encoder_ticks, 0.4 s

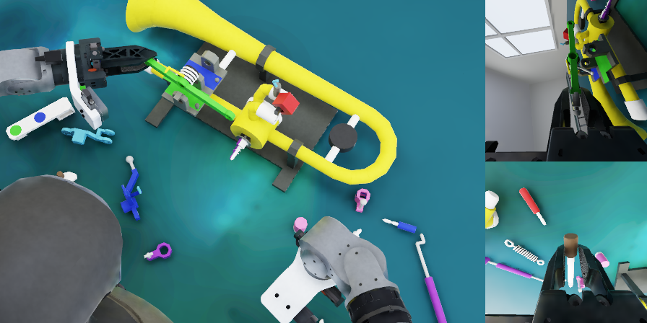R joints -49 -81 57 -17 -18 -29 69, 195 -203 57, -4 0 -100, 38 92 -1, 18. L joints -45 57 -19 34 47 -61 6, 365 123 178, 57 -81 -13, 1 17 -98, 15. Camera 6 -175 949, 33 14 -93, 40 -92 0
1492,1121,2695,1855,1838,1719,2832,18,1534,2697,1828,2436,2584,1350,2119,15

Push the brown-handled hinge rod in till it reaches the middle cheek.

1489,1140,2662,1781,1878,1770,2790,0,1534,2697,1828,2436,2584,1350,2119,0
